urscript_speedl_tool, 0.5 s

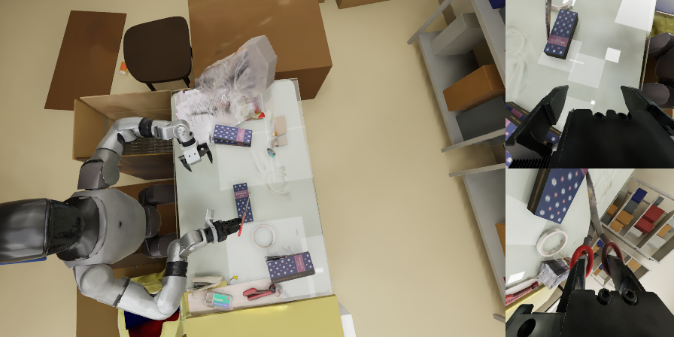R -49 787 -49, 84 46 27, 22 -76 61, 31. L -207 823 172, 22 77 -60, -93 -2 -37, 81. Camera 933, 0 98 19, 100 0 0

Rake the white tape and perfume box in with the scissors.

speedl(in_tool([0.020, -0.022, -0.056, -0.13, 0.24, -0.13]), a=5) # right
rq_move(255) # right
speedl(in_tool([0.000, 0.000, 0.000, 0.00, 0.00, 0.00]), a=5) # left
rq_move(0) # left
